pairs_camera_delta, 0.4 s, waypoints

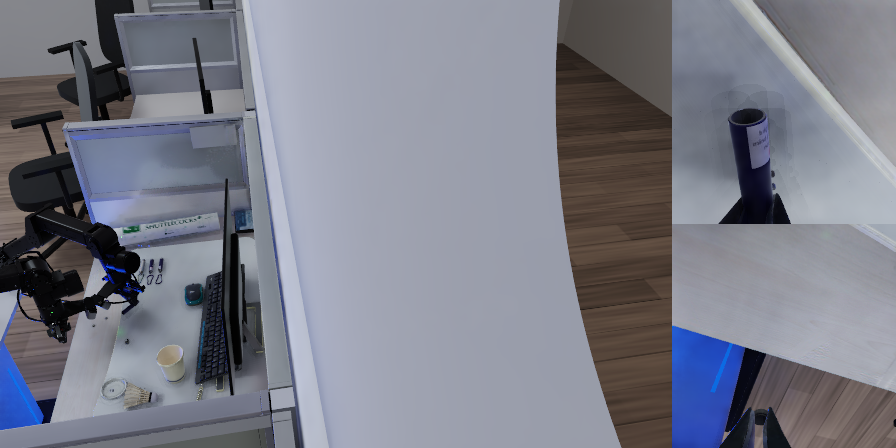R -747 315 1505, -1 81 59, 50 51 -70, 7. L -626 241 1700, 18 81 55, -85 -16 51, 11. Camera 1305, 0 -80 -60

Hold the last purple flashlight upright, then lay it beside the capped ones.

R: position x=+0 y=+0 z=+0 rotation rx=+0.0 ry=+0.0 rz=+0.0 grip=-7 | L: position x=+1 y=-9 z=-5 rotation rx=-0.1 ry=+0.4 rz=-1.3 grip=-11
